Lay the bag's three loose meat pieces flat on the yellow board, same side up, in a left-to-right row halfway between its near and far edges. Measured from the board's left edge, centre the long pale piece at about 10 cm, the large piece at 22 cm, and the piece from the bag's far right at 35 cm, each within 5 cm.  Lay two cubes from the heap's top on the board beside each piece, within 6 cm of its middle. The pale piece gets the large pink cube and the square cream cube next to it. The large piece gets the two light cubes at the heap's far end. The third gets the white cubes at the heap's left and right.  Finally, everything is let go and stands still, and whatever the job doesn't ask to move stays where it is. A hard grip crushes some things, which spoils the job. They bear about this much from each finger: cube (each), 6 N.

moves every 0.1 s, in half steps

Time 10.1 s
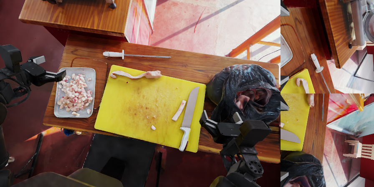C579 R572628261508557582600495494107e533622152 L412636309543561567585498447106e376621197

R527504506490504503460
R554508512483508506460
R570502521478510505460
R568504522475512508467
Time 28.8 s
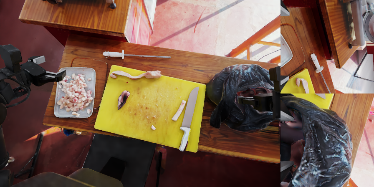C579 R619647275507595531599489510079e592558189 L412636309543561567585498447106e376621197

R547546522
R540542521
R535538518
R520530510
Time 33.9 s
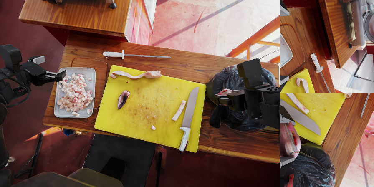C579 R585635274504595531596488524064e592556185 L412636309543561567585498447106e376621197

R427512496499488503490
R427516496500490500490
R427520494500488500490e499520515
R427524494498488501490e497522516
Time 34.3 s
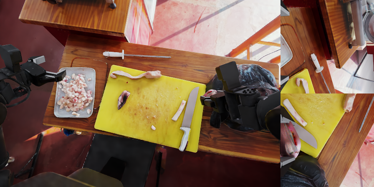C579 R569638274501595532594488532064e592558188 L412636309543561567585498447106e376621197

R429526494499490503490
R427528494499488503490
R430528493498488501490
R428530492498488501490
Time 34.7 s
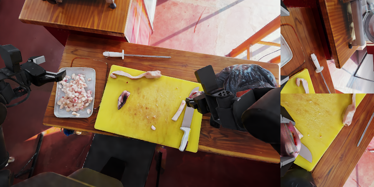C579 R556642273499595532592488538064e591561193 L412636309543561567585498447106e376621197

R429530494498490501490
R429530494498490501490
R429528494499488503490
R428528492499488503490
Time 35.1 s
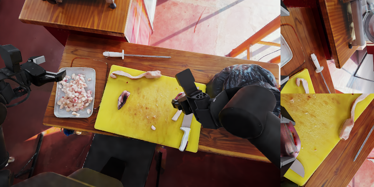C579 R543647273497595532589488544064e589565199 L412636309543561567585498447106e376621197

R430528491498490501490e485536532
R427530490498490501490e483540533
R426528493499488503490
R426526493499488503490
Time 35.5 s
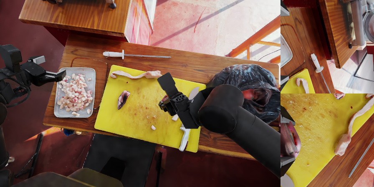C579 R529653273495595532585488550064e586571206 L412636309543561567585498447106e376621197

R430528493498490501490
R430530491498490501490
R430528493498490501490
R430528491496490501490
